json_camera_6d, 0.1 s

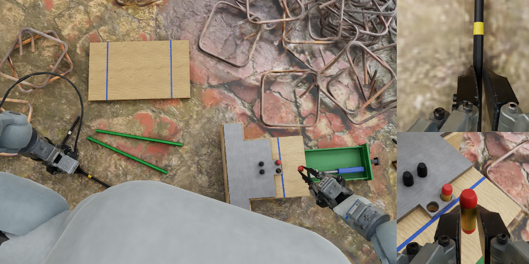R 282 103 1007, -48 -46 75, 64 -77 -6, 14. L -373 121 1160, 30 41 86, -47 85 -24, 8. Camera 1174, 0 -18 -98
{"right": {"position": [0.282, 0.103, 1.007], "rotation": [-0.602, -0.450, -0.660, 0.638, -0.768, -0.059], "gripper": 0.014}, "left": {"position": [-0.373, 0.121, 1.160], "rotation": [0.833, 0.331, -0.443, -0.467, 0.850, -0.245], "gripper": 0.008}}

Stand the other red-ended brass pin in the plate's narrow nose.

{"right": {"position": [0.251, 0.107, 1.013], "rotation": [-0.327, -0.532, -0.781, 0.803, -0.592, 0.067], "gripper": 0.000}, "left": {"position": [-0.373, 0.121, 1.160], "rotation": [0.833, 0.331, -0.443, -0.467, 0.850, -0.245], "gripper": 0.000}}
